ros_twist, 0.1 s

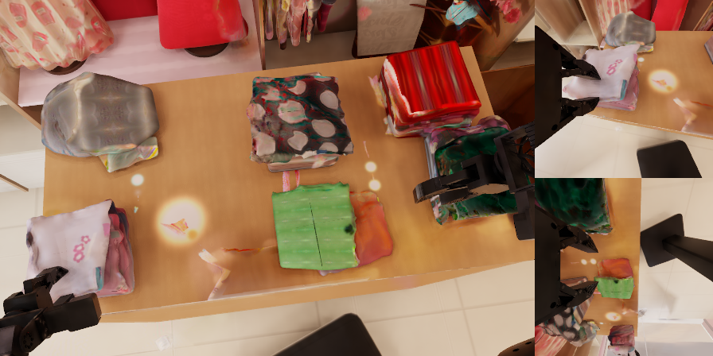R 302 -369 167, 17 45 -87, 33 81 49, 69. L 486 359 136, 42 -10 -90, -87 21 -43, 42. Camera 232 10 1004, 29 -12 -95, -46 -89 -2

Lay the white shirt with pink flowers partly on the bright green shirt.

right_twist: {linear: {x: 0.000, y: 0.000, z: 0.000}, angular: {x: 0.00, y: 0.00, z: 0.00}}
right_gripper: {position: 0.070}
left_twist: {linear: {x: 0.001, y: 0.002, z: 0.081}, angular: {x: 0.00, y: 0.00, z: 0.00}}
left_gripper: {position: 0.000}
